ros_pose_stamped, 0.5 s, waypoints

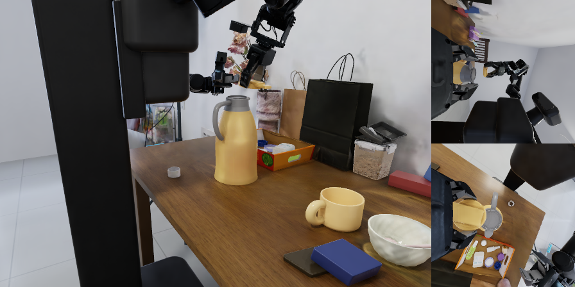R 233 -108 334, -17 32 -93, 89 45 -1, 74. L 294 108 342, -27 -94 21, -95 30 12, 58. Camera -338 -868 429, 48 82 -29, 86 -51 0
right_pose: {position: {x: 0.2331, y: -0.1078, z: 0.3342}, orientation: {x: -0.517, y: -0.836, z: -0.095, w: 0.158}}
right_gripper: {position: 0.0739}
left_pose: {position: {x: 0.2944, y: 0.1076, z: 0.3422}, orientation: {x: 0.407, y: -0.478, z: 0.432, w: 0.648}}
left_gripper: {position: 0.0578}

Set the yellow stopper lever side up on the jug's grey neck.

right_pose: {position: {x: 0.2284, y: -0.0701, z: 0.3142}, orientation: {x: -0.510, y: -0.833, z: -0.108, w: 0.183}}
right_gripper: {position: 0.0326}
left_pose: {position: {x: 0.2946, y: 0.1083, z: 0.3420}, orientation: {x: 0.407, y: -0.478, z: 0.432, w: 0.648}}
left_gripper: {position: 0.0582}
